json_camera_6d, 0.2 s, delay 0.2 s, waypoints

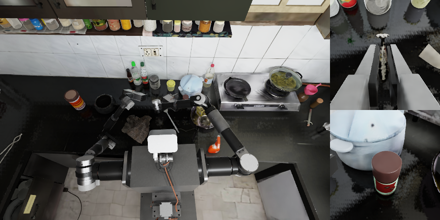R 129 -103 1425, 60 -38 70, 76 55 -35, 81. L -188 -128 1372, 27 -16 95, 93 29 -21, 6. Camera 1358, -2 -50 -87
{"right": {"position": [0.129, -0.103, 1.425], "rotation": [0.256, -0.742, -0.619, 0.755, 0.553, -0.352], "gripper": 0.081}, "left": {"position": [-0.188, -0.128, 1.372], "rotation": [0.245, -0.941, -0.233, 0.932, 0.295, -0.212], "gripper": 0.006}}

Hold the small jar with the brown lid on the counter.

{"right": {"position": [0.130, -0.059, 1.492], "rotation": [0.176, -0.656, -0.734, 0.730, 0.587, -0.350], "gripper": 0.082}, "left": {"position": [-0.307, -0.137, 1.376], "rotation": [0.196, -0.965, -0.174, 0.960, 0.225, -0.167], "gripper": 0.000}}
